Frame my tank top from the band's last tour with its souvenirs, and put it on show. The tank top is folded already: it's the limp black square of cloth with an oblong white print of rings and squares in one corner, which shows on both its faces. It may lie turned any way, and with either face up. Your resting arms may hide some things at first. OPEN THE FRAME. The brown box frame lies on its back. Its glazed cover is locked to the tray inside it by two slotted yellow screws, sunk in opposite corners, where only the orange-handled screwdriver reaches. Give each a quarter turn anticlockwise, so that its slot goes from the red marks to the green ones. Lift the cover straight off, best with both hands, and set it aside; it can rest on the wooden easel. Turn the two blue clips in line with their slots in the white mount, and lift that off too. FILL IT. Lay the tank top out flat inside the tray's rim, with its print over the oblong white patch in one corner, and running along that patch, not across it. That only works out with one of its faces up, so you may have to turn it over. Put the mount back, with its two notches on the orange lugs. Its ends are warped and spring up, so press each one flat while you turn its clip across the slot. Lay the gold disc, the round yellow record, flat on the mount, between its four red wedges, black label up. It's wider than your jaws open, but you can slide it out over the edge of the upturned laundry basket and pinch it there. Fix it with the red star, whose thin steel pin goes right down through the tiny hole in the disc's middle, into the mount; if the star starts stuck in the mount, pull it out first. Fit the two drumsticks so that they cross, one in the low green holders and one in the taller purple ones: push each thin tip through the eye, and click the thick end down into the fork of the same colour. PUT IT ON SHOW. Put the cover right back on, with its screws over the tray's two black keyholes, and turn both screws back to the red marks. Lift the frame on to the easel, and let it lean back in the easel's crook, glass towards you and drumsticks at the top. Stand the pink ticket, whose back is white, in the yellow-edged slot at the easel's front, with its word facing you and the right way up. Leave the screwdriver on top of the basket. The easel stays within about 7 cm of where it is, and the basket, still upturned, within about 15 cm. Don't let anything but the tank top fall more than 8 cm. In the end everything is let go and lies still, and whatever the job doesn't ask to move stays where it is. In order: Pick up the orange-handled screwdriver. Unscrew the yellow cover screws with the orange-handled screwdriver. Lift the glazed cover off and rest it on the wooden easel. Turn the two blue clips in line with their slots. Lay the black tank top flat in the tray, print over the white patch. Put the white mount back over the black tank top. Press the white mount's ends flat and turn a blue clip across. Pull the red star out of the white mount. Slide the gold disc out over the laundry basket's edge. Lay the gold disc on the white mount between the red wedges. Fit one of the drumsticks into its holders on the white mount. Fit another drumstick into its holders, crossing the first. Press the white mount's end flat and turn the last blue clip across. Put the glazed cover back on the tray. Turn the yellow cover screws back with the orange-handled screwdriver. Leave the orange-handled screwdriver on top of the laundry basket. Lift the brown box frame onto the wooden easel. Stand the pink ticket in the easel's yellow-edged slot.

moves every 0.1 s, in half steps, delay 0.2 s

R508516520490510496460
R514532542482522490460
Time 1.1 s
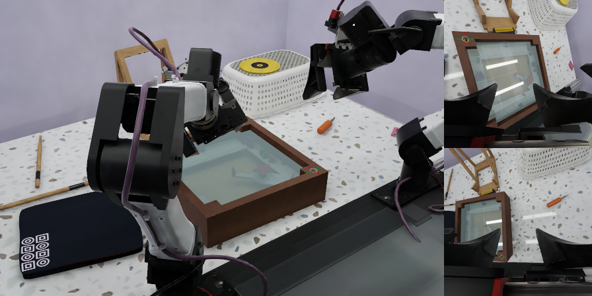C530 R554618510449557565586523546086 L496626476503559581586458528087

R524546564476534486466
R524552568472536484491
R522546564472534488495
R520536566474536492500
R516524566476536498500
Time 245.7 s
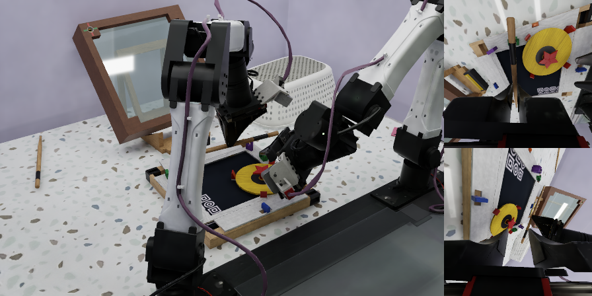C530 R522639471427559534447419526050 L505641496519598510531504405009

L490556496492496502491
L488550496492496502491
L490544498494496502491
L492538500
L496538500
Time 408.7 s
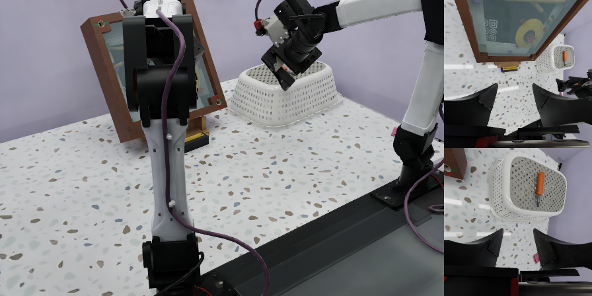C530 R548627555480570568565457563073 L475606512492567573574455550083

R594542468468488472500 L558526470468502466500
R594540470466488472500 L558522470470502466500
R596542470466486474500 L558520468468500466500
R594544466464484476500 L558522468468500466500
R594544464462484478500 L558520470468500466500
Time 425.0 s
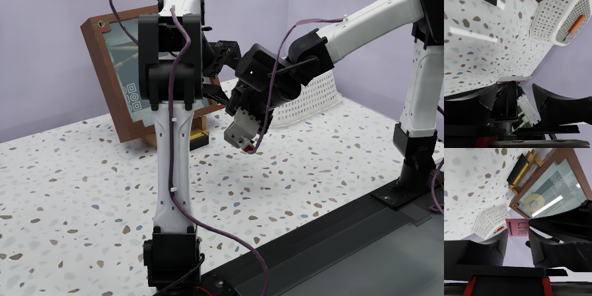C530 R510620509451561562421439498049 L507614509538584539538448576072

R490492498 L504510508
R488490498498498506490 L502506508
R486488498498498508490 L500504508
R486488498498498508490 L502502508
R486488498500500508490 L502502508
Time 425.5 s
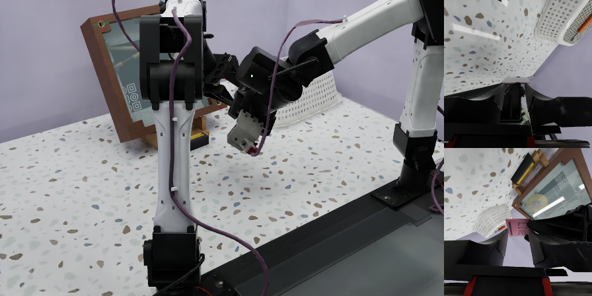C530 R511621510453563563419441498049 L507617508538585536539450577046

R488488498500500508490 L502500508
R486486496500500508490 L502500506
R488486496500500508490 L502500506
R488486496500500508490 L502498506
R488486496500500508490 L502498506
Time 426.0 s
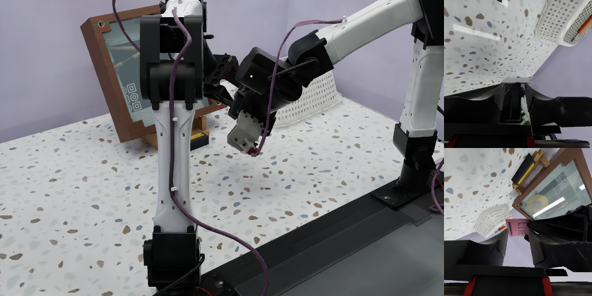C530 R511621510454563563419442498049 L507618508538585536539450577046

R488486496500500508490 L502498506
R488486498500500508490 L502498506
R488486498500500508490 L502498506
R488486496500500508490 L502498506
R488486496500500508490 L502498506
R488486498500500508490 L502498506
R488486498500498508490 L502498506
R488486496500498508490 L500492502500500498500
R488486496500498508490 L498486496
R488486496500498508490 L496482496500500498538
R488486496500498508490 L494478496500500498538
R492486498500500506490 L492480496502500500527
R510502504 L486480492
R528518512500504486490 L488476488
R530524512500504484490 L488474486
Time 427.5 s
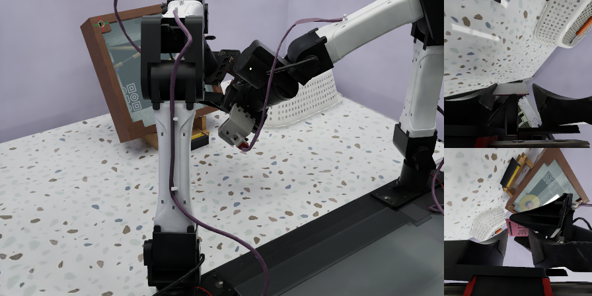C530 R506617508446558561426433497049 L508619510537585537537450578084

R530524510502504484490 L488474486
R530522510500504484490 L488474486
R526520508500502486490 L490474486
R522518506500502490490 L492476484
R516512506500502494490 L494480486
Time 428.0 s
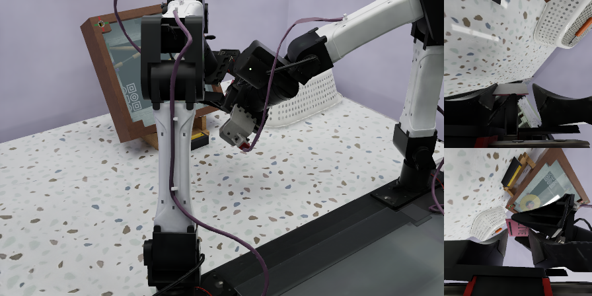C530 R507618508448560561423436497049 L508618510537585537537450578084

R508508504 L496484488
L498486490
R498496502 L502488492
R498496500 L504488494
R498496500 L502488498
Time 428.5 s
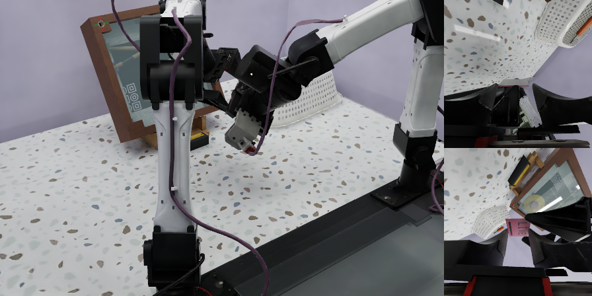C530 R510620509451561562420439497049 L507617509537586536539451578084

R496498498 L502494498
hold
L502506500
L500506502
L500506502
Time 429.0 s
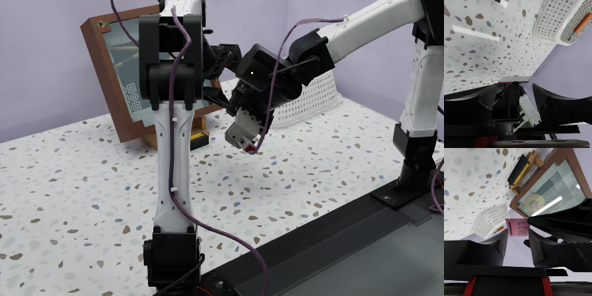C530 R510619509451561562421439497049 L507615508538585537539449577084

L500506502
L500506502
L500506502
L500506500
L500506502
L500506500
L498506498
L496504496
L498508500
L500512504
L502516506
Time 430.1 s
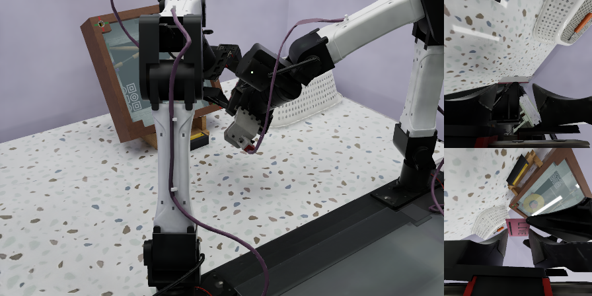C530 R509619509450561562422438498049 L507615508538585537539449577084

L504522508
L504522508
L504524506
L504526508
L504526506
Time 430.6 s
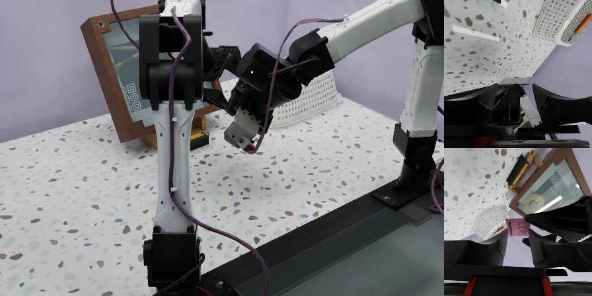C530 R509619509450561562422438498049 L507616509538585537539449577084

L502520506
L502516506
L502514504
L502516504
L502516504
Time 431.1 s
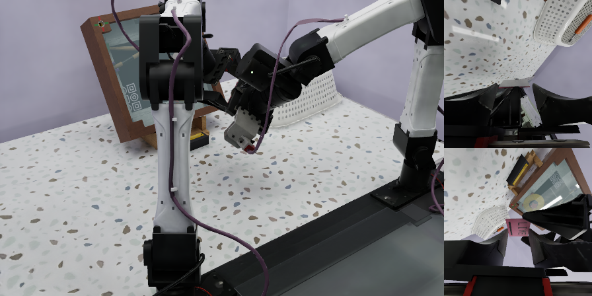C530 R509619509450561562421438498049 L507617509538585538539448576084

L502514502
L502512502
L502512502
L502510502
L502510500
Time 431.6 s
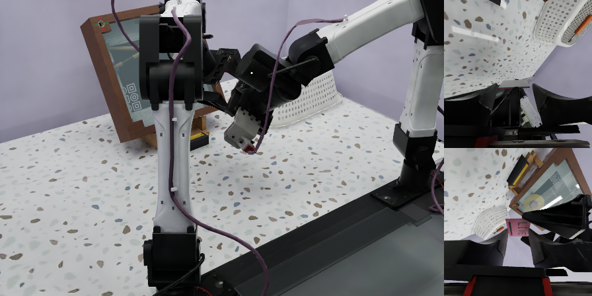C530 R509619509450561562421438498049 L507618509538584538539448576084

L502506500
hold
hold
hold
L500498500500500500466
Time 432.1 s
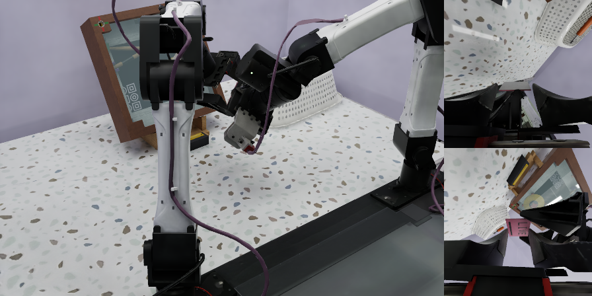C530 R509619509450561562421438498049 L507619509538585537538449577084

L500498500500500500466
L498500500500500500476
L500498500500500500483
L500498500500500500483
L500498500500500500483
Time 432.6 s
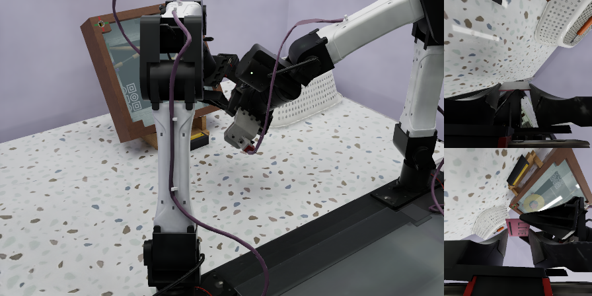C530 R509619509450561562421438498049 L507619509538585537539449577067

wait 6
R500500500500500500514
R500500500500500500510
R500498500500500500509
hold
hold
hold
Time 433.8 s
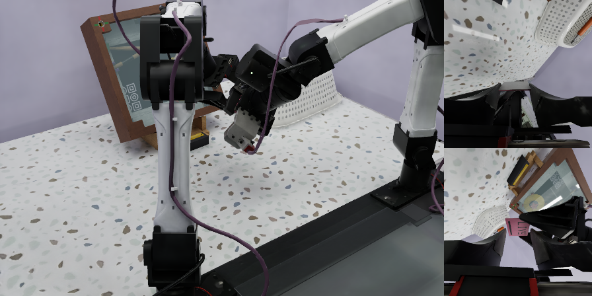C530 R509619509450561562421438498059 L507619509538585537539450577067

R512504504500504496500
R524508506500508492500
R534492484498506494500
R540472460494506500500
R538466462496504502500
R540456462486508512521 L494498506
R542448476478514522521 L494498506
R538452490470522528515 L496496506
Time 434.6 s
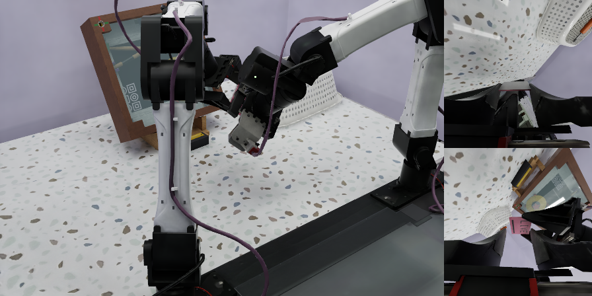C530 R513619504452564560421439501065 L508619508538585535539450578067

R534462496466524532500 L496498506
R530478500462524532500 L488502504502500506490
R530488506460524532500 L482508502502502512490
R528490510460524532500 L468516512504504526490
R530492514460526532500 L456524520508508538490
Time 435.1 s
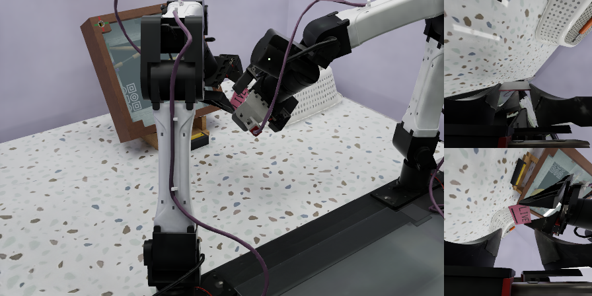C530 R518614503448565555434428523080 L507619509537585537539450577067

R530498512460524532500 L448530526508512548490
R530504510460524532500 L444538524504514552490
R530506508460522534500 L440542524502514556490
R524502508460522536500 L442542520500514556490
R520500508460522540500 L442542518498516558490
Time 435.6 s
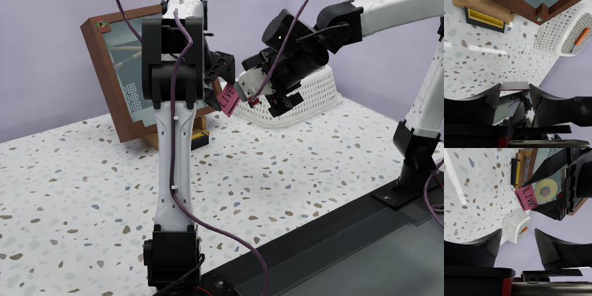C530 R523612506444567549453426548080 L499621516518589543553454572067

R516498508460520540500 L446540518496516558490
R516498506460520542500 L446538520496516560490
R514496506460518542500 L446538518494516560490
R512496504462518544500 L446536520494516558490
R512494506462516544500 L448532526494514558490
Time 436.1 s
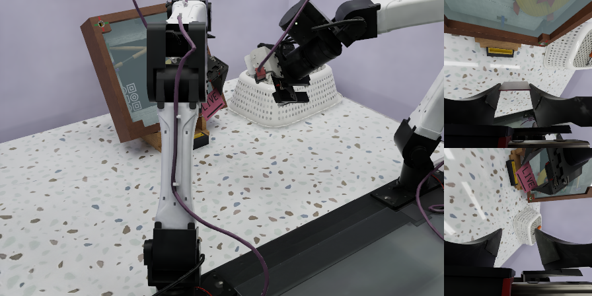C530 R528612509437564544477431569080 L489627522493589544569472567067

R512494504462516546500 L454538532496512550490
R510492506462514546500 L460544536496512544490
R508490504464512548500 L466554532496510532490
R508490504464510548500 L470558530498506522490
R508488504466510550500 L472560524498504516490
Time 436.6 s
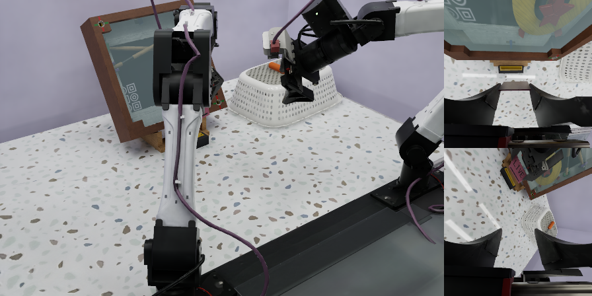C530 R534612512428557540502445583080 L482635528474586544578492562067

R508486504466508550500 L470562520496502512490
R506482502466506552500 L476554508494502510490
R506482502468502552500 L480548498490500508490
R508480502468500552500 L484534492492500508490
R508478500470496554500 L490524492494500508490
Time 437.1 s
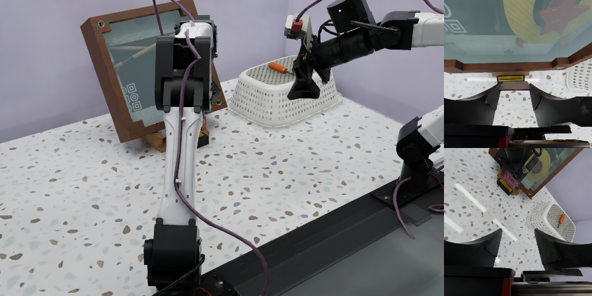C530 R539612516419544539525465590080 L479642533472585545579494561067

R510476502472494556500 L492520492494500508490
R510474500474492556500 L492520490494500506490
R508478500480494546500 L492520490492500506490
R502480498488492534500 L494518490494500504490
R498486496494492524500 L496510494
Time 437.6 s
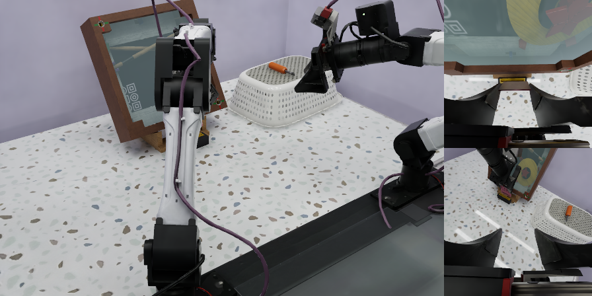C530 R545611520412526540539490592080 L478643532470585544579496561067

R500496496496494516500 L498506494
R504498500498496514500
R506498502498498512500
R506498506498500512500 L500494502
R506500504500500510500 L500494502
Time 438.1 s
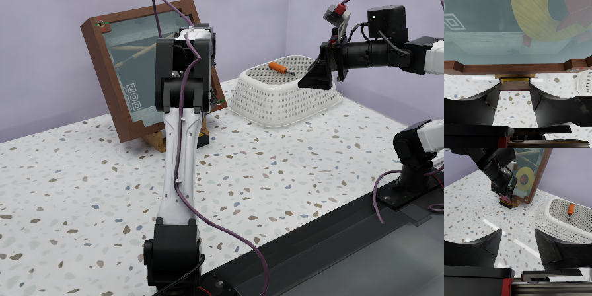C530 R546610521410520540540498592080 L478645531469585542579499561067

R502498500502498510500 L502494502
R498498496502496508500 L502494502
R496496496502494506500 L502494502
R496496496502494506500 L500494502
R496496496504496504500 L500496502
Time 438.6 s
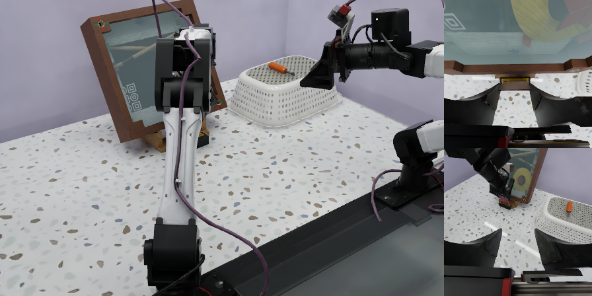C530 R548611522411519541542501591080 L478645531469585542579499561067

R496496496504496504500 L500496502
R496498496 L502496502
L502496502
L502496502
L500496502
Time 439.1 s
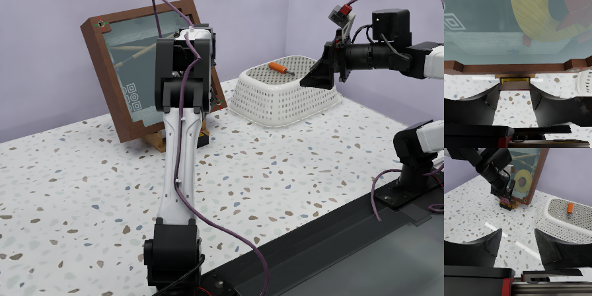C530 R547611522410517540540500592080 L478645531469585542579499561067

L500496502
L500496502
L502496502
L500496502
L498498502
L494500502
L496504500500500500490
L498506500
L498508498
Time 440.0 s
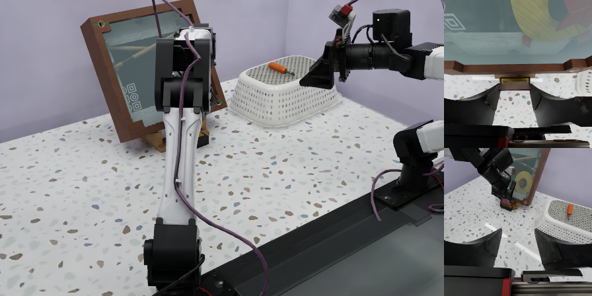C530 R547610522409516539540500592080 L478645532469585542579499561067

L498508498
L498508496
L498508496
L498508496
L498508496
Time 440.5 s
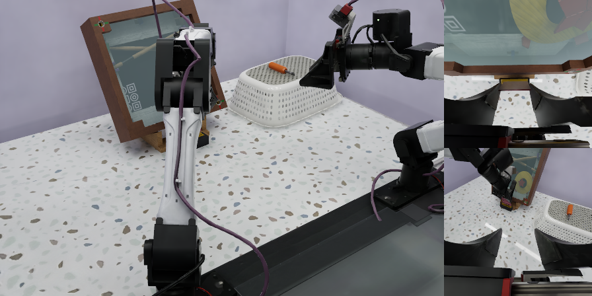C530 R547610522409516539540500592080 L478645532469585543579498561067

L498508496
L498508496
L498508496
L498506496
L500504498
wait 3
L502504500498500500490
L502508498
L500512498496500500490
L500516498
L500520498494500500490
L502522498494500500490
L500522498494500500490
L500518498
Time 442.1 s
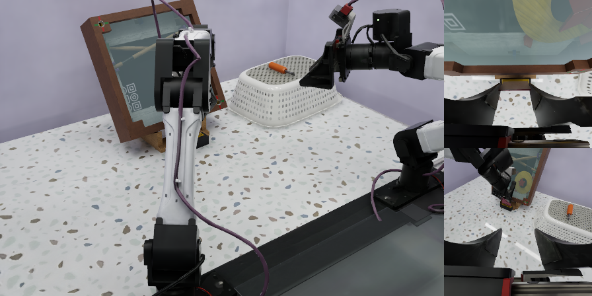C530 R547610522410516539540500592080 L477646531469585542579499561067

L502512498
L500510498
L500510498
L502508498
L502508500
L502506500
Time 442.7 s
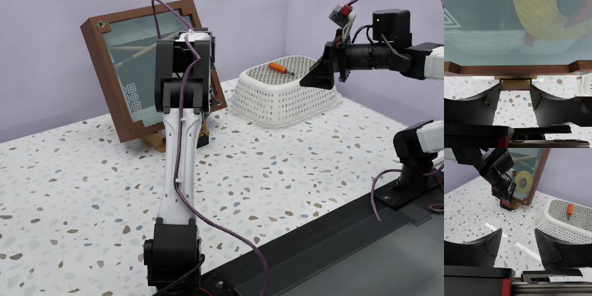C530 R547610522410516539540500592080 L477648531469586540579500561067

L500506500
L500506498
L500506498
L500504500
L500504500
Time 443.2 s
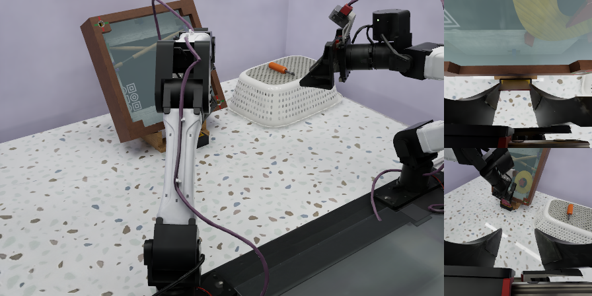C530 R547610522410516539540500592080 L477648531469586540579500561067

L500504500
L500504500
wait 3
L500506496496500498490
L502508492492500496490
L500508496492500496490
L498506500494500496490
L496502500
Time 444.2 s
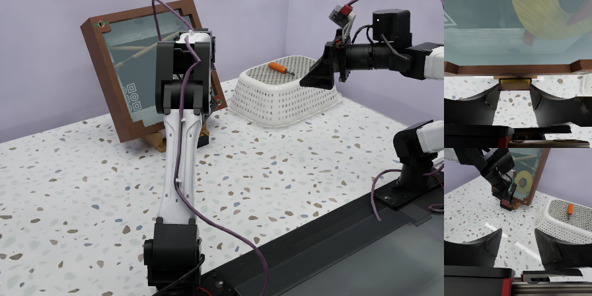C530 R547610522410516539540500592080 L478649531470587538579501561067

L494500500
L494500500
L494498500
L494498500500498498517
L494498500500498498517
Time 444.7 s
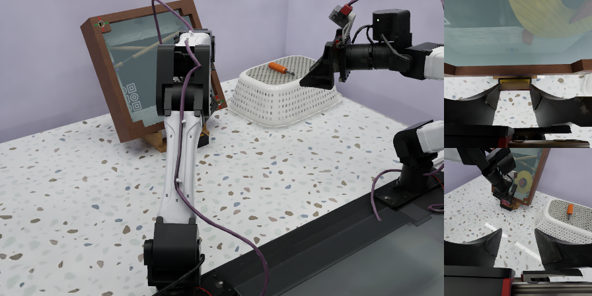C530 R547610522410516539540500592080 L478649531471588537580501560067

L494498500500498498516
L500486502
L506474504
L508472504506502498500
L506474504
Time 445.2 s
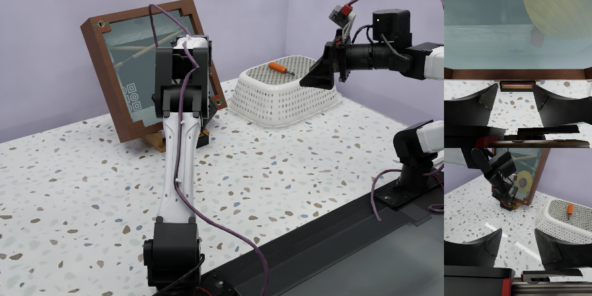C530 R547610522410516539540500592080 L476653531471589534579503561083

L504476502
L502476502
L502476502
L502478502
L502478502
L500484502
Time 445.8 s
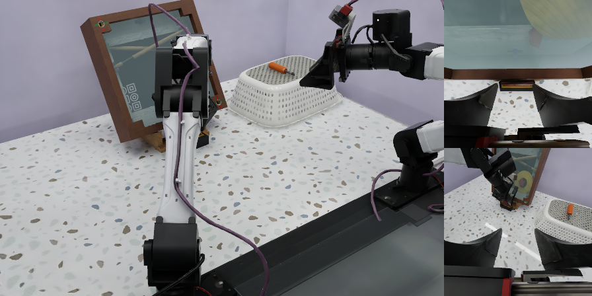C530 R547610522410516539540500592080 L477652531471589535579502561083

L500494500
hold
L500508500
L502508500
L500508498
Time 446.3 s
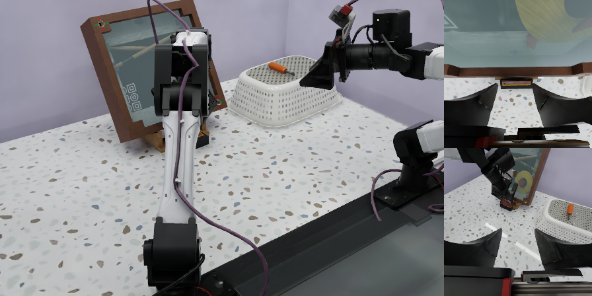C530 R547610522410516539540500592080 L477649531471588537579500561083

L500508498
L500508500
L500508500
L500508500
L500508500
L512488490500500500500
L524466482502500498500
L532448476510502496500
L536428470516504492500
L522426466524506488500
L504428474532506484500
L488442472536508482500
L480452472540510482500
